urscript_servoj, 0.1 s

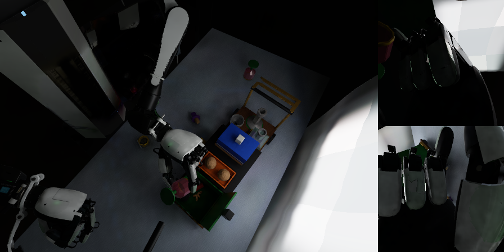R joints -77 -27 36 16 54 -115, 391 -327 150, 25 -24 -94, -71 -71 -1, 25, tips 39 93 67, 40 43 72, 23 74 8, 39 72 -5, 53 72 -17. L joints 34 -105 77 -49 -89 88, 518 -59 156, 54 -82 -18, 77 39 51, 43, tips 29 -107 73, 30 -38 76, 20 -74 9, 32 -73 -5, 47 -73 -20. Camera 578 -108 717, -26 32 -91, 77 63 0
servoj([-1.3366, -0.4648, 0.6366, 0.2833, 0.9345, -2.0076]) # right
rq_move(187) # right
set_thumb([0.039, 0.093, 0.067]) # right
set_index([0.040, 0.043, 0.072]) # right
set_middle([0.023, 0.074, 0.008]) # right
set_ring([0.039, 0.072, -0.005]) # right
set_little([0.053, 0.072, -0.017]) # right
servoj([0.6009, -1.8250, 1.3358, -0.8585, -1.5470, 1.5346]) # left
rq_move(140) # left
set_thumb([0.029, -0.107, 0.073]) # left
set_index([0.030, -0.038, 0.076]) # left
set_middle([0.020, -0.074, 0.009]) # left
set_ring([0.032, -0.073, -0.005]) # left
set_little([0.047, -0.073, -0.020]) # left

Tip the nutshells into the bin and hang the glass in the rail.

rq_move(176) # right
servoj([0.6454, -1.7421, 1.2122, -0.8681, -1.6080, 1.5037]) # left
rq_move(255) # left
